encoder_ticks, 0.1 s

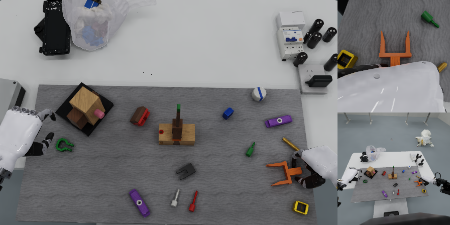R joints 66 -57 -44 79 -64 -27 13, 344 -340 38, -11 61 -79, 99 16 -1, 24, tips -56 115 184, -63 164 203, -63 120 151, -83 124 141, -103 129 132. L joints -16 60 -31 -99 111 34 12, 406 287 202, 37 -54 -76, 84 -16 52, 29, tips 36 113 188, 39 178 198, 43 127 147, 64 131 139, 85 135 132. Camera 150 3 977, 36 1 -93, 2 -100 0
2799,1403,1550,2949,1321,1745,2201,24,-56,115,184,-63,164,203,-63,120,151,-83,124,141,-103,129,132,1866,2736,1693,919,3310,2440,2186,29,36,113,188,39,178,198,43,127,147,64,131,139,85,135,132

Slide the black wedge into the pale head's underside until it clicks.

2800,1403,1551,2950,1321,1745,2201,29,-56,115,184,-63,164,203,-63,120,151,-83,124,141,-103,129,132,1885,2742,1691,930,3328,2459,2185,34,36,114,188,39,178,198,43,127,147,64,131,139,85,135,132
